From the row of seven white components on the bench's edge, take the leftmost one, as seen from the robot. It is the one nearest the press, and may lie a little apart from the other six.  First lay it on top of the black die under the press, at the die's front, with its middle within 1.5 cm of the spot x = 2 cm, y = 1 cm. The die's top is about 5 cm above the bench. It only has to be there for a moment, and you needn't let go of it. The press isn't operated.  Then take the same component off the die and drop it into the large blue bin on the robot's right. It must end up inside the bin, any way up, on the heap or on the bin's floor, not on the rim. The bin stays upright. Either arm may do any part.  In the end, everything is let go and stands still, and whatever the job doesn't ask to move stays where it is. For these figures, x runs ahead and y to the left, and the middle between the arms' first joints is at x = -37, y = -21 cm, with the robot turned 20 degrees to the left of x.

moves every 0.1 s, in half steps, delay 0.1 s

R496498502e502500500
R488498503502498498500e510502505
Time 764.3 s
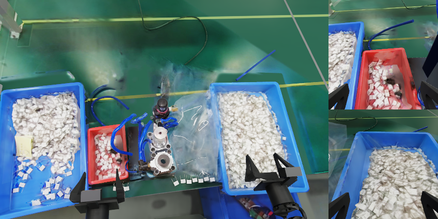C569 R593657272493536593600499508089e601647113 L468657257489536593599504510089e489646099

R473492507504496500500e519502510
R455490509504492500500e529504515
R444486512506490499500e538506520
R435486511506488501500e546506525
R425488508506486501500e551504529
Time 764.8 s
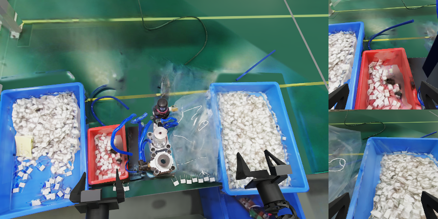C569 R582654274487533594599501513089e606648116 L468657257489536593599504510089e489646099

R423490502506486499500e557504532
R420492496506484501500e561502534
R417498488504484500500e565500537
R420506480502484498500e568496539
R422514472502484498500e570494539
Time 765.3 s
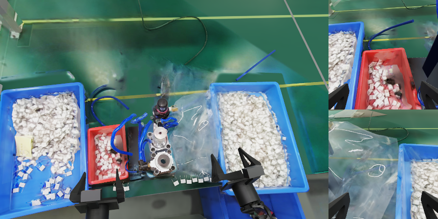C569 R559652272474529592597504526089e618648124 L468657257489536593599504510089e489646099

R433520465500486496500e572490542
R442530458499486494500e572488542
R451536453497486494500e572484542
R463542448495488493500e570482539
R473546445495490491500e567480537
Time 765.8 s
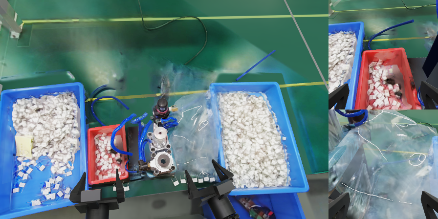C569 R541658261463531588593505537089e634646133 L468657257489536593599504510089e489646099

R483548446495492491500e563478537
R493550447493492491500e559478534
R503548452493494489500e555476532
R507554450491494489500e548478527
R509562447487494489500e542478518
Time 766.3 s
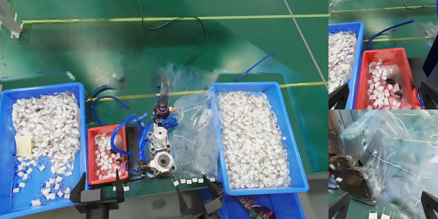C569 R536667249459535584591503542089e647642141 L468657257489536593599504510089e489646099

R514548457493496489500e535480512
R514524477497498492500e527486513
R513512493e517490510
R508506497e510494505
R506502499
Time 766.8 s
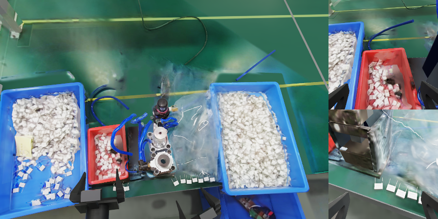C569 R537676241459543580589501545089e653639144 L468657257489536593599504510089e489646099

R504502496
R506502499
R506502499
R506502499
R504502498
R504502498
R504502498
R504502498
R504502498
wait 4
R487520505500502502460
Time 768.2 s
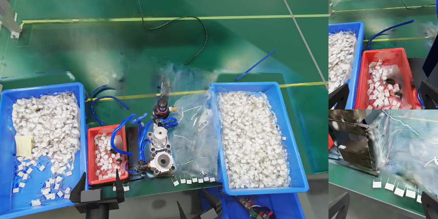C569 R537677241459544580589500545089e653639144 L468657257489536593599504510089e489646099

R475538510498504504460
R477532508498502504460
R475522510499502506475
R479522512500502504491
R483530512498504502500
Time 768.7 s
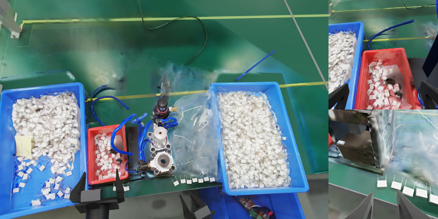C569 R534684242460544581590503543029e649641144 L468657257489536593599504510089e489646099

R481518508
R483512508
R489512509
R491512509500500502500
R489512509
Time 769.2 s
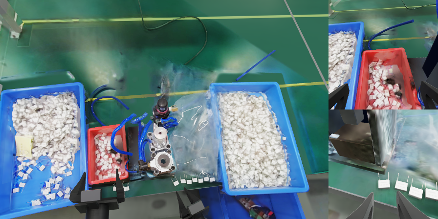C569 R532688244461544581591504541028e644644145 L468657257489536593599504510089e489646099

R489512507
R489510509
R489506505
R492500503
R494498501
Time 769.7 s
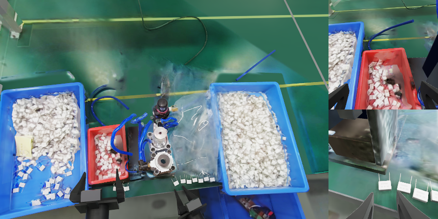C569 R530691245461544581591504541028e642645146 L468657257489536593599504510089e489646099

R496498502
R496498502
R496498502
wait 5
R500502504
R501502510
R501510510
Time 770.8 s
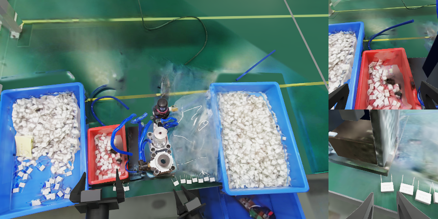C569 R529691246461544581591505542028e642645146 L468657257489536593599504510089e489646099

R499514506
R500512504
R498506504
R495504510
R495504514
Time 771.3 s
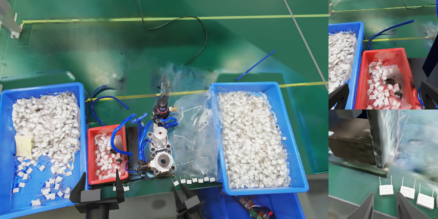C569 R529692248460543581591505542028e641646147 L468657257489536593599504510089e489646099

R497504510
R497504508
R497504508
R497504506498500500472
R500504502498500500472
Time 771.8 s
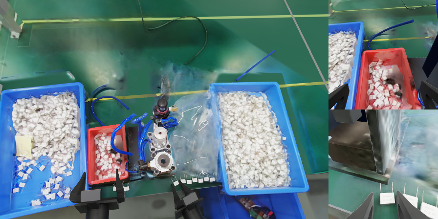C569 R527692250460543581591505542022e639647148 L468657257489536593599504510089e489646099

R504504500498502500485
R504504500498502500485
R504504500500500500485
R502504498
R504506498
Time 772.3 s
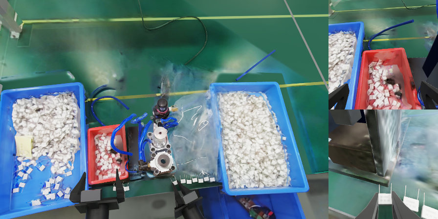C569 R527692250460543581591506542016e639647149 L468657257489536593599504510089e489646099

R504506498
R504506498
R504504498
R502504498
hold
R503490494
R503478488
R492456483504492502490
R480440482505488507490
R459436488507486509490
R440436494507486509490
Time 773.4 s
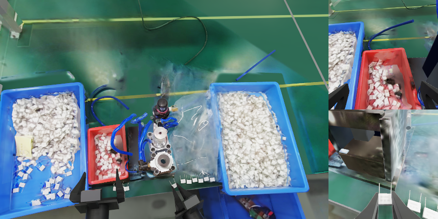C569 R525684247455540580588508546016e641646149 L468657257489536593599504510089e489646099

R436452514507488509490
R443468528507492507490
R465484525506496505490
R481496526
R487500527
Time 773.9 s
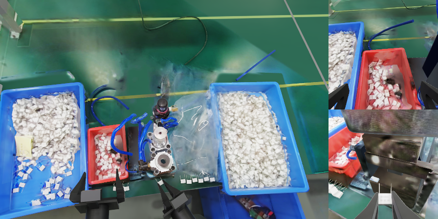C569 R513676250446534577584510554016e636648154 L468657257489536593599504510089e489646099

R489504525
R490498523
R494500519
R498506516
R499504512
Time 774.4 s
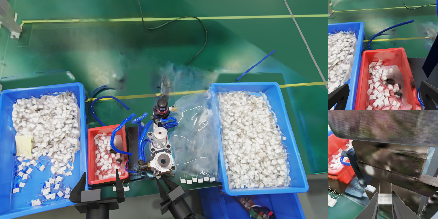C569 R511678255446534577584509554016e633649157 L468657257489536593599504510089e489646099

R497504510
R497506508
R497508510
R499506506
R500504502
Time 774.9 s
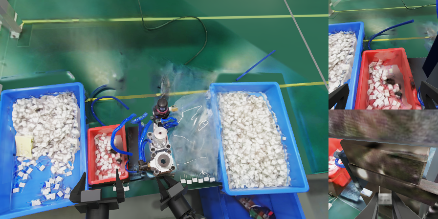C569 R511679257446532578584510554016e632650158 L468657257489536593599504510089e489646099

R500504500
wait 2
R502504498
R502504498
hold
R505494492496500496490
R510484485493500493490
R524476462495500493490
R540472444501498494490
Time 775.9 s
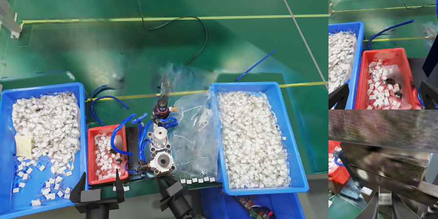C569 R511678256447537577584509554016e634649158 L468657257489536593599504510089e489646099

R572470447501498492490
R594464463499500492490
R608452485499502492490
R613446497497504490490
R618454504497506490490
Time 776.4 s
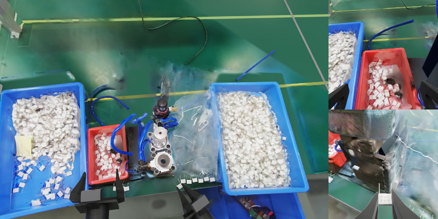C569 R531669248450542576585505553016e652640152 L468657257489536593599504510089e489646099

R618464504497508490490
R620482504493508489490
R620492506493508491490
R614498522493508493490
R609504533491506493490
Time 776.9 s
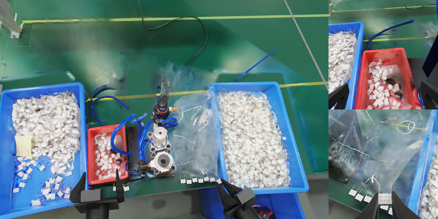C569 R561664252460550577589501546016e672623151 L468657257489536593599504510089e489646099

R600514548491506493490
R594522562491508493490
R583542569489508493490
R571550572490508495490
R547540555494506495490
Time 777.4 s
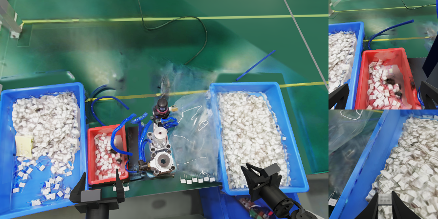C569 R585671266468560573592501539016e681613155 L468657257489536593599504510089e489646099

R521530532496504498490
R499510514
R492500503
R494496499
R496496500
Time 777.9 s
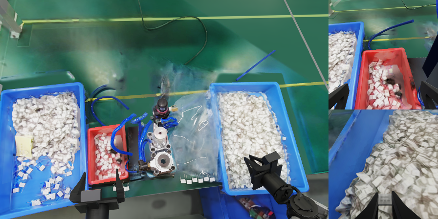C569 R590676272472563572593500536016e680615158 L468657257489536593599504510089e489646099

R496496500
hold
hold
R500498500502500500522
R498498500502500500522
R498500500500500500518
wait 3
